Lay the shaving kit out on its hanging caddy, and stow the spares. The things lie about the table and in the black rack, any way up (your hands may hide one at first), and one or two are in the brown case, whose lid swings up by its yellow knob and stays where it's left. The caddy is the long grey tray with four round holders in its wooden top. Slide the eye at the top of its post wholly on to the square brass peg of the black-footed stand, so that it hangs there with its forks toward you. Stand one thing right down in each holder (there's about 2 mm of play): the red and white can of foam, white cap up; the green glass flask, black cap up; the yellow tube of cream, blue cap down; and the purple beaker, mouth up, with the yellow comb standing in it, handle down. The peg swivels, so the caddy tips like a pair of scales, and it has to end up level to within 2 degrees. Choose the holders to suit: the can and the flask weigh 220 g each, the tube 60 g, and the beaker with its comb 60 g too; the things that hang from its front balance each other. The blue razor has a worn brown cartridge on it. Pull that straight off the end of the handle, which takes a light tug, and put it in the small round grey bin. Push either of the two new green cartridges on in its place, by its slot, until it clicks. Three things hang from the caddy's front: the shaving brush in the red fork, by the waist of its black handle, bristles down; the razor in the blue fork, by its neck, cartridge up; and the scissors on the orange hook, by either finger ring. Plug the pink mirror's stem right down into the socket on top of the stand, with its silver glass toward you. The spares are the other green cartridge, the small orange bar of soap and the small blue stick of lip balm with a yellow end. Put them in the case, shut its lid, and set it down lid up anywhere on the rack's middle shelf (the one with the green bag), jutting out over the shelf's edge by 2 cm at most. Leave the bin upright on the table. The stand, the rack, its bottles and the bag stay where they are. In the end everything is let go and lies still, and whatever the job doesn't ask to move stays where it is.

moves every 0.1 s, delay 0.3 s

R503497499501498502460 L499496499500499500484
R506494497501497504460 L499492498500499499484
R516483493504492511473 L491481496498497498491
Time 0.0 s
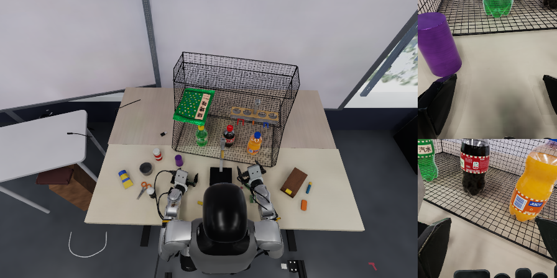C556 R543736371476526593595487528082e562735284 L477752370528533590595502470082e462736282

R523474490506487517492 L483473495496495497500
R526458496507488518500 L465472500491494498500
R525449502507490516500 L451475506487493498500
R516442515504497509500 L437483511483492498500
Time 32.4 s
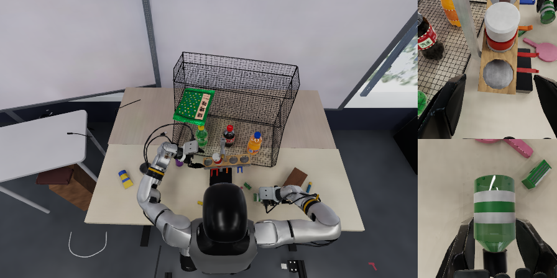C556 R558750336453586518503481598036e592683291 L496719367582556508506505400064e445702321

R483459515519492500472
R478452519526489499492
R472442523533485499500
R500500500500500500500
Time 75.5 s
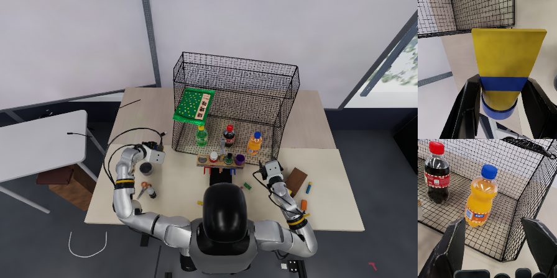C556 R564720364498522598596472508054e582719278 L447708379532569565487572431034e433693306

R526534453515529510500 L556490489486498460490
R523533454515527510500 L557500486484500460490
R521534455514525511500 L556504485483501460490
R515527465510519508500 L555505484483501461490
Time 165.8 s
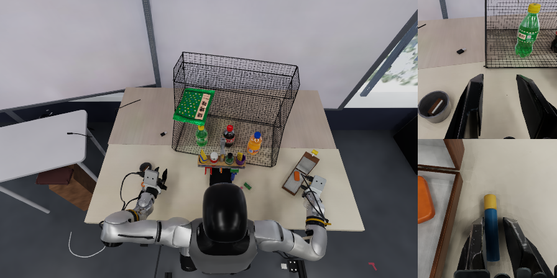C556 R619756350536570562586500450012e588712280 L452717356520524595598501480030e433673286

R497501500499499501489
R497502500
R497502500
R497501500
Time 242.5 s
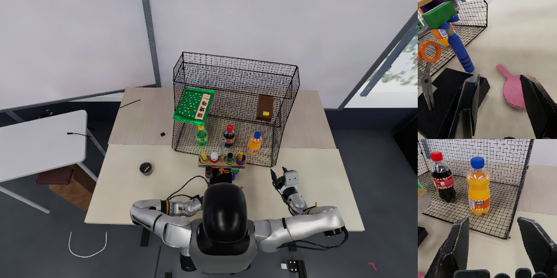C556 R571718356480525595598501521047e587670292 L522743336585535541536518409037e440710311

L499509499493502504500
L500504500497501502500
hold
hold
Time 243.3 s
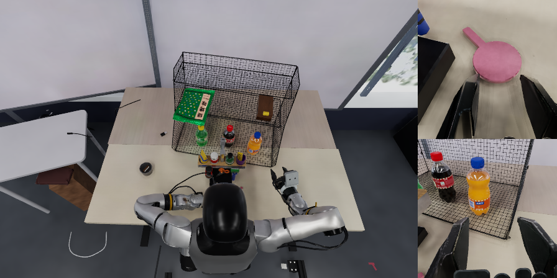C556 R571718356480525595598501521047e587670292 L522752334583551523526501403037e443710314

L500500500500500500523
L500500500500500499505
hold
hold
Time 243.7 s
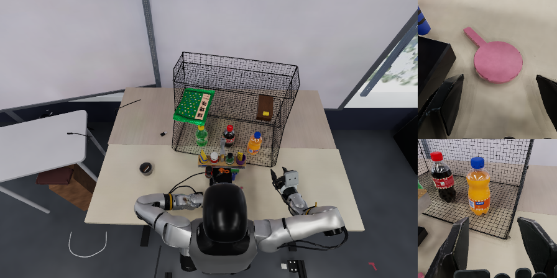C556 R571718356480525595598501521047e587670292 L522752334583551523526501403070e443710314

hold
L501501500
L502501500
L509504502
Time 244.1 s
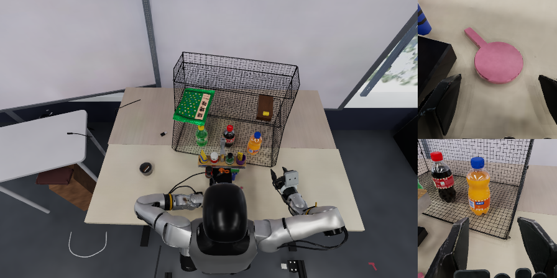C556 R571718356480525595598501521047e587670292 L522752334583550523527500404073e443710314

L514507503
L518511505
L518512507
L513510506
L507508505
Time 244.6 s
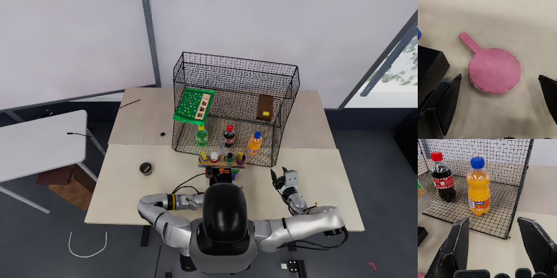C556 R571718356480525595598501521047e587670292 L526753334584549522526499403073e446713315

L502505503
L501502501
L499502501
L499502500
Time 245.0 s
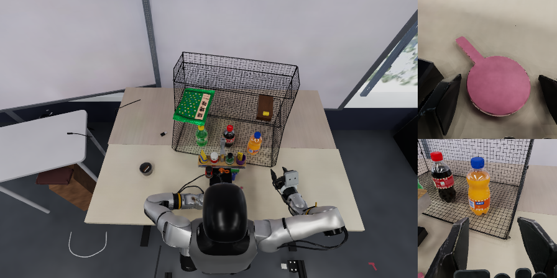C556 R571718356480525595598501521047e587670292 L531756336584550523527499404073e450716317

L499502500
L499502500
L499502500
hold
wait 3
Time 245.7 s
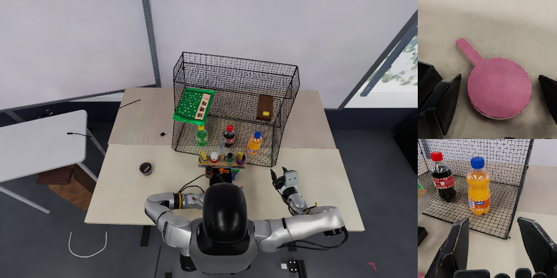C556 R571718356480525595598501521047e587670292 L531756336584550523526500403073e450716318

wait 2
L499501500500501501460
L499501500500501501460
L499501501500500501460
L499501501500500500460
L499501501500500500460
L499501501500500500460
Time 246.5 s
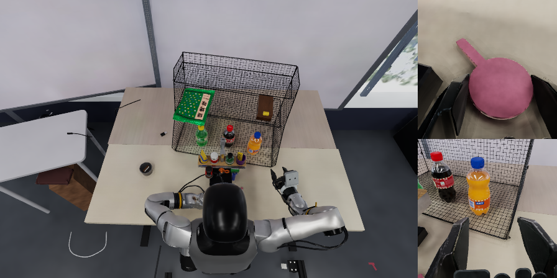C556 R571718356480525595598501521047e587670292 L531756336584550522525500403057e451716318

hold
hold
hold
hold
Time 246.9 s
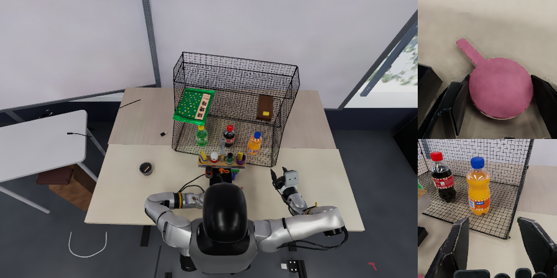C556 R571718356480525595598501521047e587670292 L531756336584550522525500403057e450716318

R500500500500500500534 L499498500
R500500500500500500534 L499495500
R500500500500500500522 L499485500
R500500500500500500505 L501475499
L504465498
L509458495499502494490
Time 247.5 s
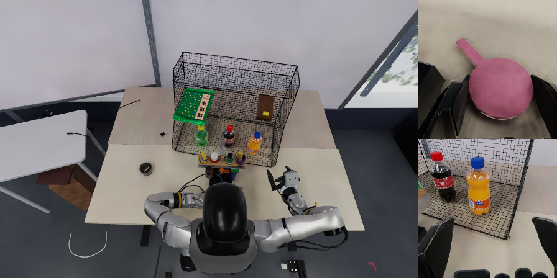C556 R571718356480525595598501521078e587670292 L530756337583551523525502403057e450715318

L510457494498502491490
L510457493497502488490
R498500500501499500500 L513446493495502479490
R495500500503497500500 L514436492494502471490
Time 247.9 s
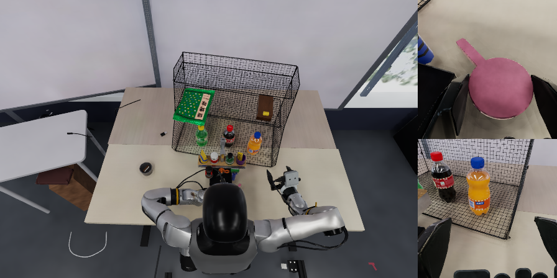C556 R571718356480525595598501521081e587670292 L529748337581553524527502404057e448710319

R485498500510491500500e512522489 L512422498494500463490
R476497500516486499500 L507415504494497460490
R465498499522479498500 L493417516499493459490e488507481
R459499497525475496500 L482423522503491460490e489510479
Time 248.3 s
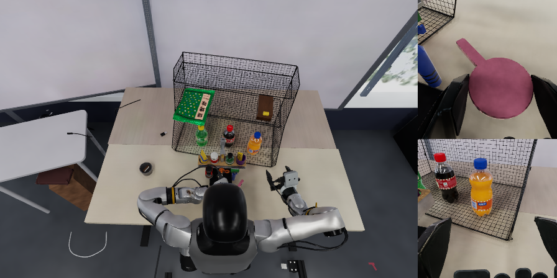C556 R570717356477522595597501524081e588673291 L531734337590538522527492404057e445708317

R454494498531473495500 L467441524511490465490
R453494497532474493500 L459455523518490470490
R453495495534477491500 L463472514518492479490
R453494492535479490500 L472477508517495484490
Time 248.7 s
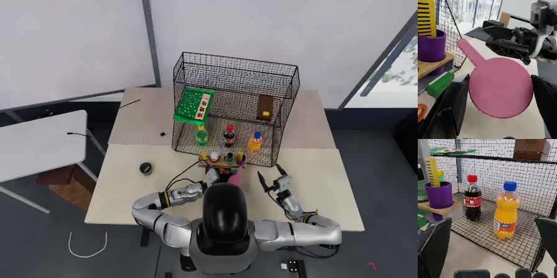C556 R559716356456495590590493544081e592690287 L527713342595500531530476408057e440710310

R450493485536481489500 L485482502512499490490
R447491480537483489500 L493485500507500493490
R447489476535484489500 L498486497505501495490
R450486475532485490500 L499487497504501496490
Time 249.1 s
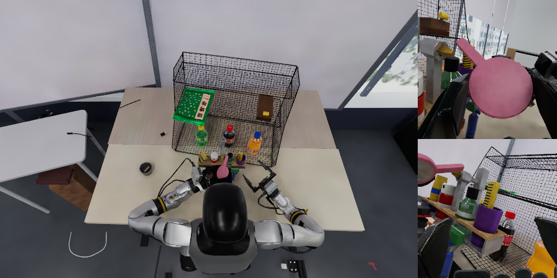C556 R541714355432467565573465559081e588711291 L515707348589476539536483408057e438712303

R464488480523489493500 L500488497503501496490
R476490486515493496500 L500488497503501496490
R489492492508497499500 L500490497502501496490
R495492496505499501500 L500493498501501497490
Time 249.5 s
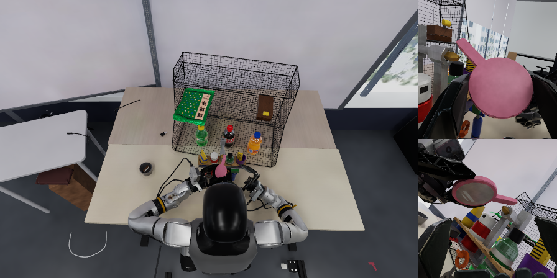C556 R523712347417457536556436552081e580721296 L514706348588473538536485408057e438713303

R498492499503500502500 L500497499
R499493500502500503500
R500493500501499503500
R500493500501499503500
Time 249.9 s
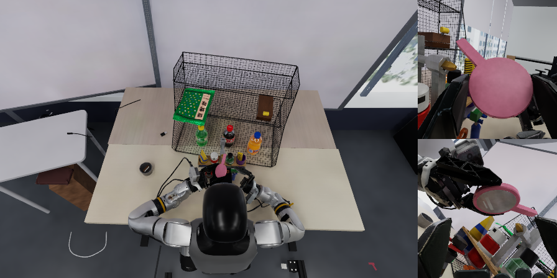C556 R519711344414458528551429548081e579723298 L514704347588470537534487407057e438713303

R500494500
R500497500
R500498499
hold
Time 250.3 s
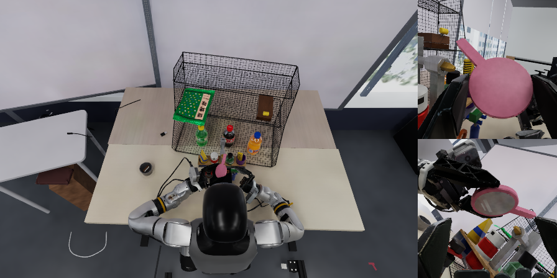C556 R519710345415456528552429548081e578723298 L514704347588469537534487407057e438713303

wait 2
R497498500
R495497501501500501500
R489494504503499501500
R484491505505499502500
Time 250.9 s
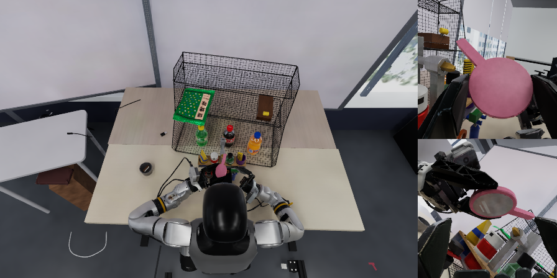C556 R519709344415455527552430548081e578723298 L514704347588469537534486407057e438713303

R481491506505499502500
R481493507504499502500
R486495506
R491498504
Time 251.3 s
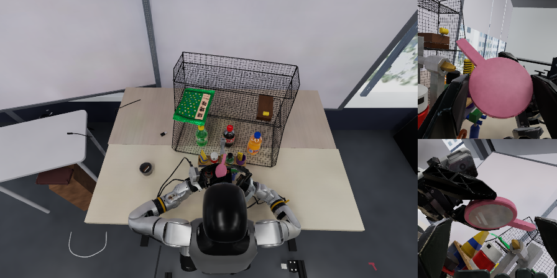C556 R514706345416451523554429545081e575724301 L514704347588469537534486407057e438713303

R496501502
R497500500
hold
hold
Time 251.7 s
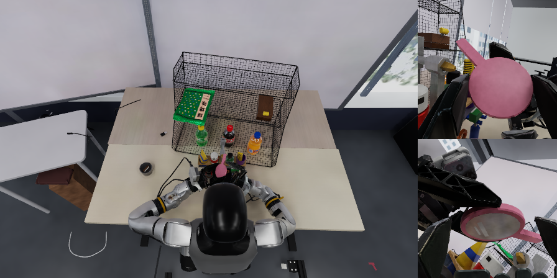C556 R511704347417449522555429544081e573725303 L514704347588469537534486407057e438713303

hold
hold
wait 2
R500500500501500500460
R500500500501500500460
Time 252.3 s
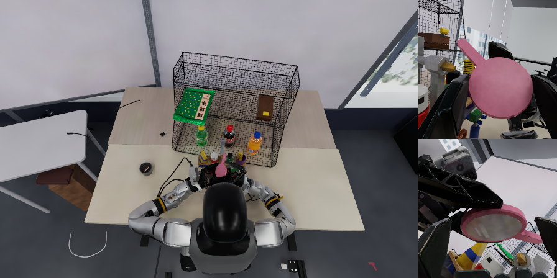C556 R510704347417450522555429544081e573725304 L514704347588469537534486407057e438713303

R500500500501500500460
R501501501500500500460
R501501501500500500460
R501501501500500500460
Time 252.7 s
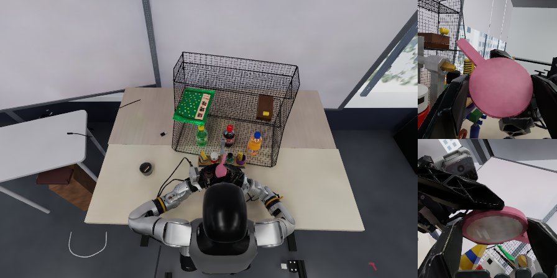C556 R510704347417449521555429544058e572725304 L514704347588469537534486407057e438713303

hold
hold
hold
hold
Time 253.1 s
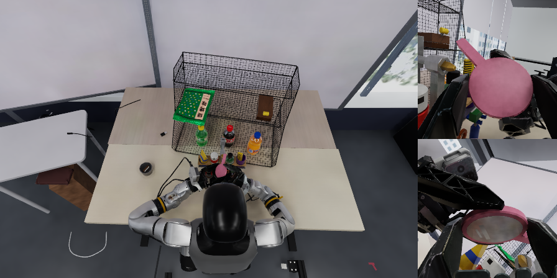C556 R510704347417449521555429544058e572725304 L514704347588469537534486407057e438713303

L500499500501500500516
L500499500501500500516
L500499500501500500514
hold
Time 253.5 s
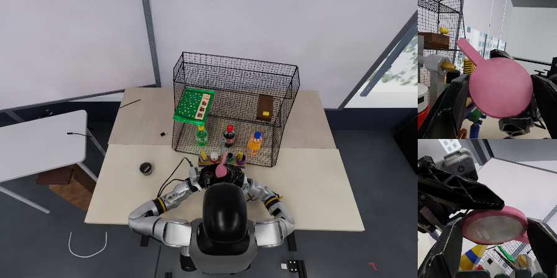C556 R510704347417449521555429544058e572725304 L514704347588470537534486407058e438713303

hold
hold
hold
hold
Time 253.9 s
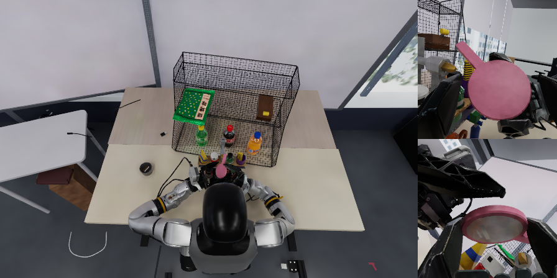C556 R510704347416449521554428544058e573725304 L514704347588469537534487407072e438713303

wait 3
R500497500498500501490 L497501499
R501494501495500502490 L495502498
R502483504486498506490 L486505495
R503475507479496509490 L479507492
R504464510470495514490 L473508491
R504458511466495517490 L472507491
R504456512463494517490 L473506495498496501500
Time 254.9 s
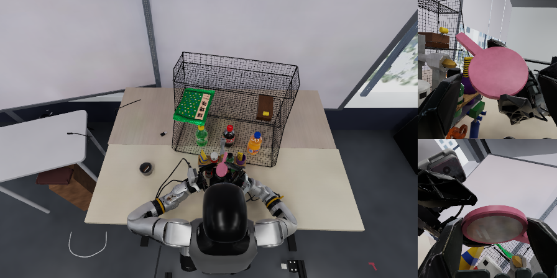C556 R511701348418449525557434550058e575724303 L512705346588470536534487407072e437712301

R504457513463494517490 L474505500497494502500
R505462517464497517490 L472503510493487506500
R507466520465500518490 L469503518489482508500
R510473527466506518490e498490515 L460504525486475513500
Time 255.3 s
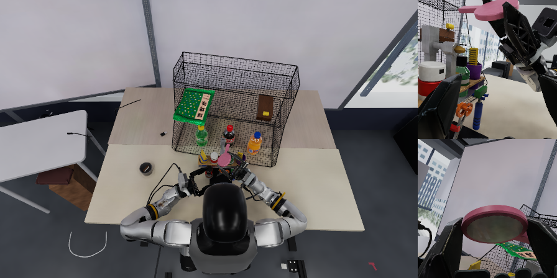C556 R513686352426448542562470572058e581717304 L502709343588472539536487408072e433707295

R512479533466511517490e492492521 L454504529485472515500
R513482538466514516490 L447505528486468517500
R514484540466516516490 L444506526488467517500
R512490539465516516490 L437510517490465517500
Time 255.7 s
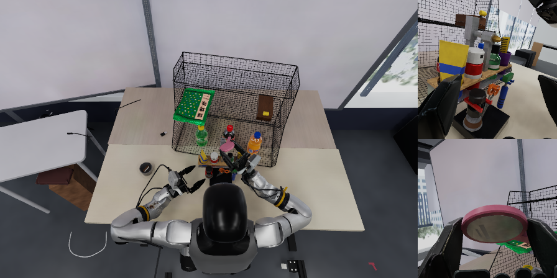C556 R516674360438455565566515574058e582710309 L490711349579490560558482421072e430694291

R512496539464516516490 L432512510492464516500
R505508533463513516490 L436514502495468513500
R498517526463511517490 L443514498497472511500
R493524519466508516490e461502520 L461511497498482507500
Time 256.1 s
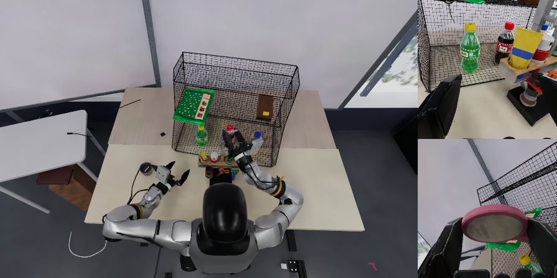C556 R518668372458476588570553548058e575705320 L470713356550515585587490451072e432677290

R491525514469506515490e462505515 L477507497498490506500
R494517509479504510490 L488505498498496504500
R500507507488504506490 L492505497498498503500
R502501505496503503490 L494505497498498502500
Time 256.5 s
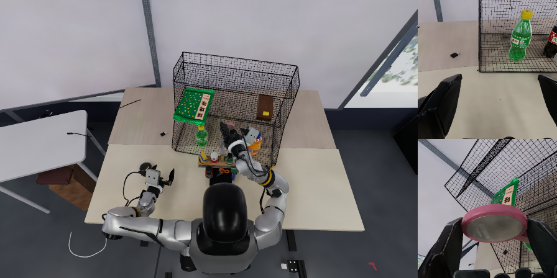C556 R515675379469514594559580508058e563702329 L454716357521522595598498478072e434672291

R501498503 L494504498498498502500
R501496502 L495504498498499502500
R501496502 L495504498
R500496502 L495504498
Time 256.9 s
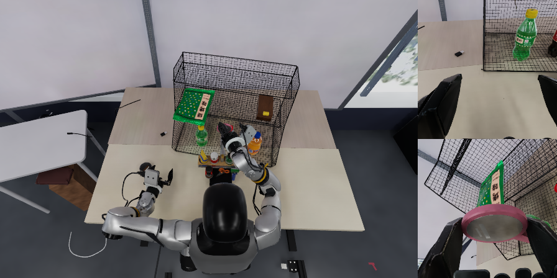C556 R515678380470523593555583497058e559703331 L453716356520522595598499480072e435671291

R500496502 L496502499
R501496502 L498501500
R501498501
hold
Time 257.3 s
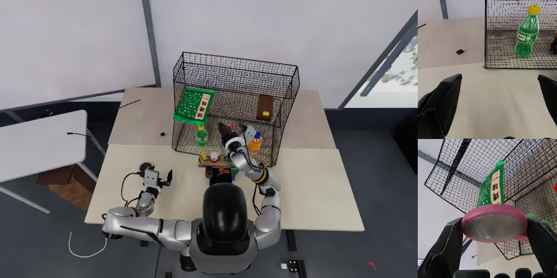C556 R515678381471523593555583497058e558703331 L452717356519524595598500480072e435671291

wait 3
R499501500 L504498502502503499500
R499502500499499501490 L508497505504505498500
R499505500499497502490 L519491512510514494500
R498508500499496502490 L530485518516522491500
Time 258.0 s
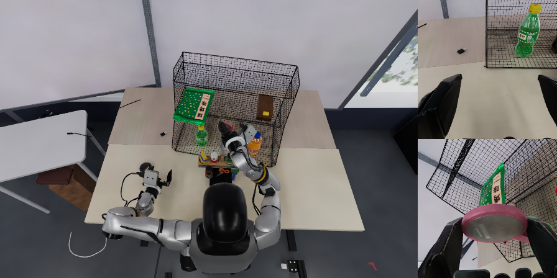C556 R515677381471522593555584497058e558703331 L452717356520524595598500480072e434673290

R499507499499497501490e495512497 L536478521520530490500
R499502499e492510498 L537472522523533491500
L533472518520533492500
R504501501 L527474515518530493500
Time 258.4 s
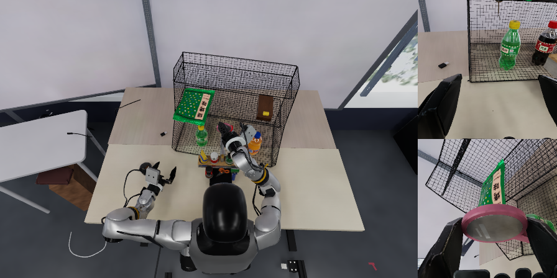C556 R514679381468522592553585498058e558704330 L461714361542506591591493459072e431682291

R502503500 L516481510512521496500
R501503500 L509487507508513498500
Re495505499 L503491503504506499500
Re495505499 L502491502503502499500
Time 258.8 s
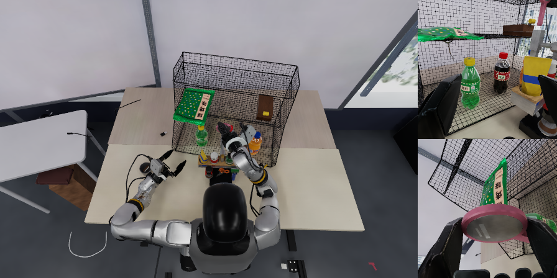C556 R514678381467521592553585499058e556706330 L471707366569484571571497430072e430696294

L500491501
L501491501
L501491500
L501491500
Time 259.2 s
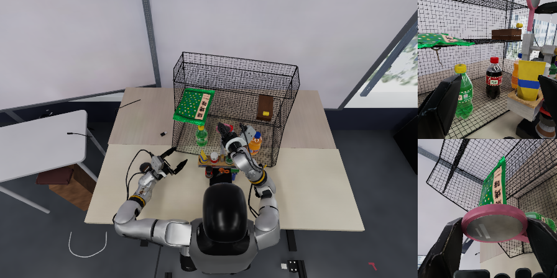C556 R514679381468522592553585499058e555707330 L473706367574482564565499424072e431699297

L500492501
L500495501
L500497501
hold
